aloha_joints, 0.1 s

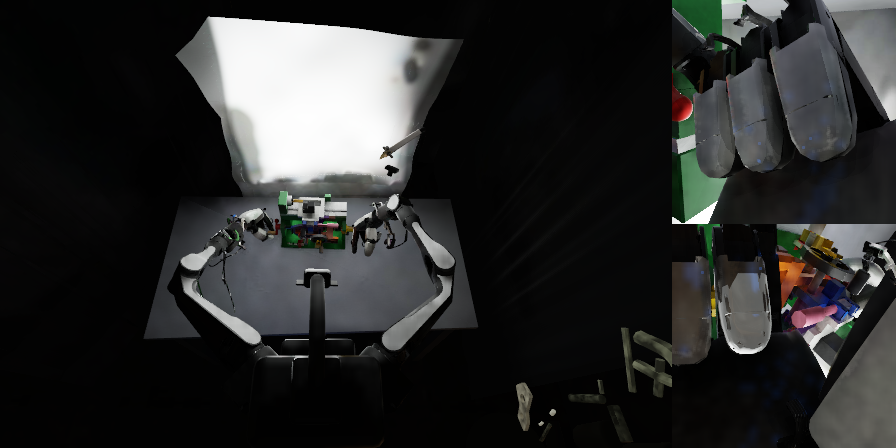R joints -17 -75 104 -141 63 110, 396 -150 133, -76 61 -21, -50 -34 80, 89, tips 34 133 70, 39 16 79, 26 76 4, 40 74 -8, 53 73 -26. L joints 45 -74 101 23 -23 -14, 520 200 46, -10 -94 -32, 98 -4 -17, 14, tips 37 -93 69, 36 -52 70, 20 -73 12, 33 -72 -2, 47 -71 -16. Camera -172 -18 1301, 51 -3 -86, -1 -100 2
[0.786, -1.284, 1.770, 0.400, -0.400, -0.236, 0.15, 0.037, -0.093, 0.069, 0.036, -0.052, 0.070, 0.020, -0.073, 0.012, 0.033, -0.072, -0.002, 0.047, -0.071, -0.016, -0.288, -1.305, 1.812, -2.453, 1.102, 1.913, 0.93, 0.034, 0.133, 0.070, 0.039, 0.016, 0.079, 0.026, 0.076, 0.004, 0.040, 0.074, -0.008, 0.053, 0.073, -0.026]

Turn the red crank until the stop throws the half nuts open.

[0.770, -1.335, 1.851, 0.469, -0.395, -0.301, 0.00, 0.037, -0.093, 0.069, 0.036, -0.052, 0.070, 0.020, -0.073, 0.012, 0.033, -0.072, -0.002, 0.047, -0.071, -0.016, -0.288, -1.305, 1.812, -2.453, 1.102, 1.913, 0.97, 0.034, 0.133, 0.070, 0.039, 0.017, 0.079, 0.026, 0.076, 0.004, 0.040, 0.074, -0.008, 0.053, 0.073, -0.026]
